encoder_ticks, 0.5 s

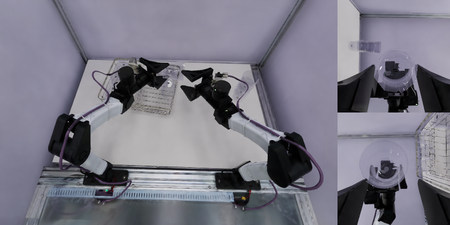R joints 28 78 46 28 -7 90, 367 -44 286, 82 57 -6, -6 -2 -100, 89. L joints -23 88 56 30 19 -90, 402 40 300, 74 -67 -3, 3 -1 100, 68. Camera -150 14 889, 50 1 -87, 3 -100 1
2365,2941,2576,2370,1972,3073,89,1791,3047,2685,2391,2269,1024,68

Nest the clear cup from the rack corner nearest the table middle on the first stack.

2355,3027,2664,2395,1957,3069,90,1793,3048,2687,2394,2278,1025,50
